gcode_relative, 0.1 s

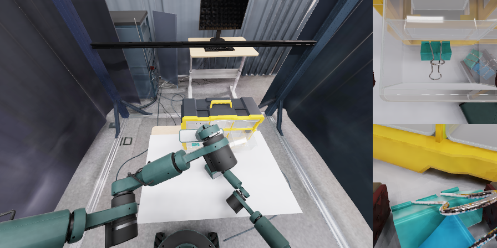R 615 -140 18, 83 44 -33, 47 -88 1, 46. L 577 -52 267, 50 1 -86, 3 -100 0, 62. Base. Camera 261 -2 754, 63 0 -78, 0 -100 0

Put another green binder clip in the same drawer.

T1 G91 G1 X0.6 Y-2.9 Z1.0 A0.6 B0.3 C-0.4 S40.4
T2 G91 G1 X0.0 Y0.0 Z0.0 A0.0 B0.0 C0.0 S62.5
